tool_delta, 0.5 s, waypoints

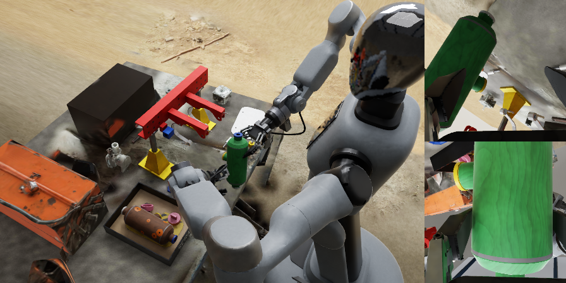R 99 982 812, -73 28 -63, 57 -27 -78, 76. L 21 1017 719, 29 76 59, -88 45 -16, 85. Camera 1189, 1 75 66, 100 -1 0

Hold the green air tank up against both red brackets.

R500500500500500500459 L493446512508489570501
